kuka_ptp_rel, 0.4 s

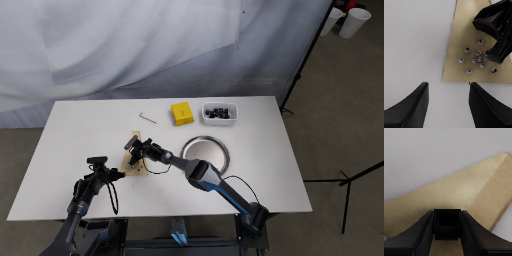R joints 61 149 -121 1 23 1, 386 231 29, 41 57 -71, 81 -58 0, 26. L joints -1 57 -25 -3 30 4, 236 302 132, 56 0 -83, 1 -100 1, 40. Camera -117 -44 1026, 53 -3 -85, -6 -100 0

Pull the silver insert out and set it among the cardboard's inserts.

R: PTP_REL {A1 -0.03, A2 0.07, A3 -0.29, A4 0.28, A5 0.34, A6 -0.28}
R: GRIP(42.0)
L: GRIP(40.1)
